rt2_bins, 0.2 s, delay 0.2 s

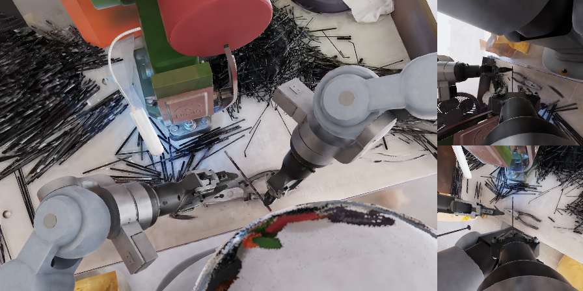R 191 -80 93, -23 36 -90, 34 -84 -42, 3. L 241 -21 114, 12 -78 -62, -23 59 -78, 34. Camera 89 37 943, 26 -7 -96, -26 -97 0

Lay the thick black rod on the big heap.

0 128 128 128 128 128 128 255 129 123 125 129 127 127 169
